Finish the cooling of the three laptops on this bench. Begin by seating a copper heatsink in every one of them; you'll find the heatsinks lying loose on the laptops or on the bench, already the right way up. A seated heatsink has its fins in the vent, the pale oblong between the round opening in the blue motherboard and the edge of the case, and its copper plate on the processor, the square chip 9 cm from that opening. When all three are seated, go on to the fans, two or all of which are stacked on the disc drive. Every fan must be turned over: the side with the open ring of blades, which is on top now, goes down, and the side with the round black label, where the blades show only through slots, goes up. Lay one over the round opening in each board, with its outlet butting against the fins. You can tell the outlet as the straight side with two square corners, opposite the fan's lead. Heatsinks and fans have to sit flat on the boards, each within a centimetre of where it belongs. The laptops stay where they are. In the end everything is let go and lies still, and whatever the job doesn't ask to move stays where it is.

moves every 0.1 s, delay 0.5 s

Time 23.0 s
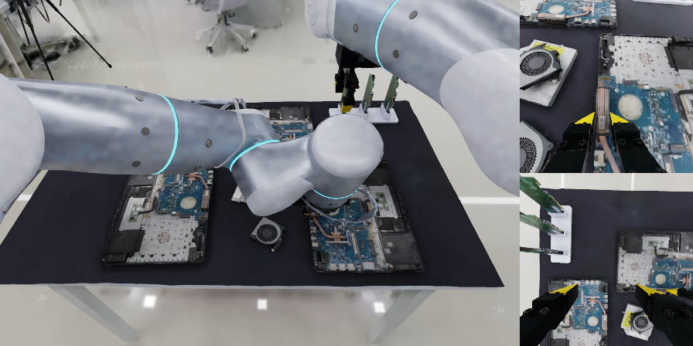C548 R551622421500600500500500400083e564538298 L530664362501594535600500498019e440535293

hold
hold
hold
L500494500
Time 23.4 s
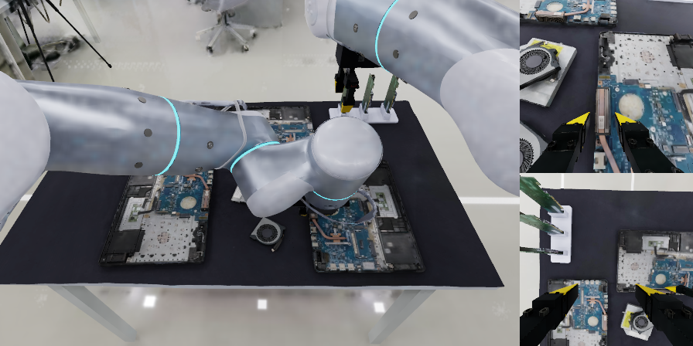C548 R551622421500600500500500400083e564538298 L530665362501594534600500498036e440535293

L500489500
L500476500
L501467499
L492468508498507500513
L482474516496514502513
L479486516496508501507
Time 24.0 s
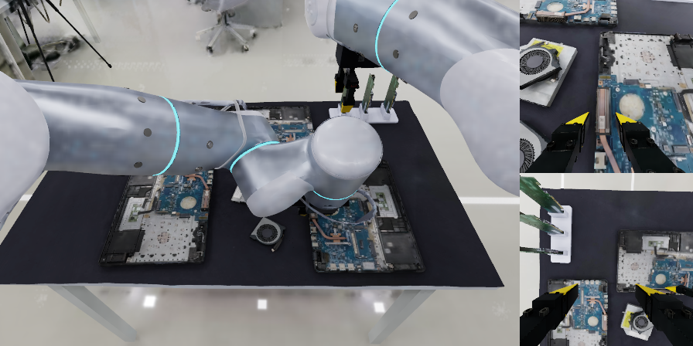C548 R551622421500600500500500400083e564538298 L529664362500594534600500498036e439534292

L478489518496508500513
L476489519495513501512
L479491517496508500506
L477493520496508500513
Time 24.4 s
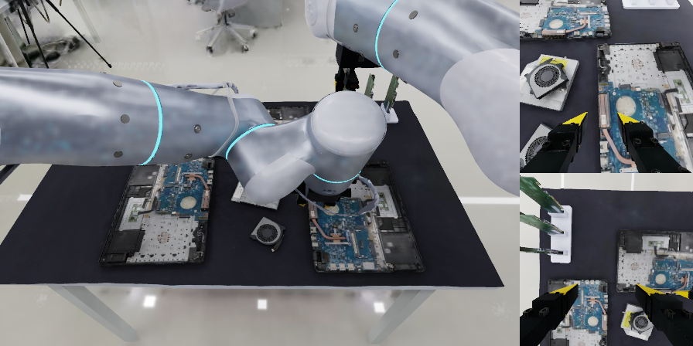C548 R551622421500600500500500400083e564538298 L528655363501595532599503488045e435531291

L475494520495513502513
L479494518496508501507
L478496519496509501513
L478498518495515502512
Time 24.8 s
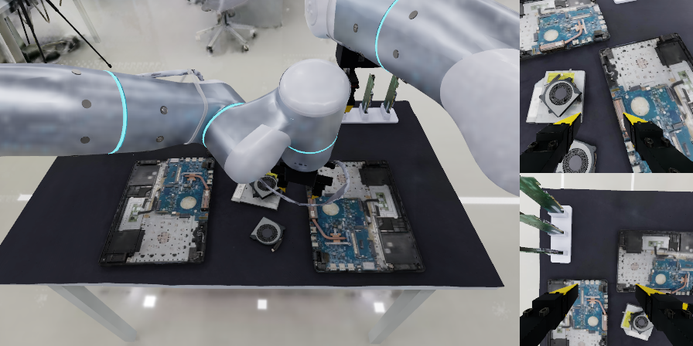C548 R551622421500600500500500400083e564538298 L517651371504597525595504470060e424533294

L484499514497507500507
L485500514496507500500
L486502511495514502500
L490501511497508501500
